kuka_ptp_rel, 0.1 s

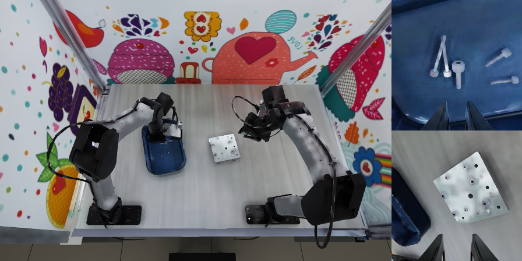R joints 9 80 68 -63 -24 34, 272 -188 176, 16 43 -89, -33 -82 -46, 24. L joints -27 108 75 -56 0 62, 305 146 52, 0 0 -100, -100 -2 0, 16. Camera -90 0 901, 46 -1 -89, 0 -100 1

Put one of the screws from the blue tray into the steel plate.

R: GRIP(22.5)
L: PTP_REL {A1 0.00, A2 0.20, A3 -0.21, A4 0.41, A5 -0.05, A6 -0.09}
L: GRIP(16.6)
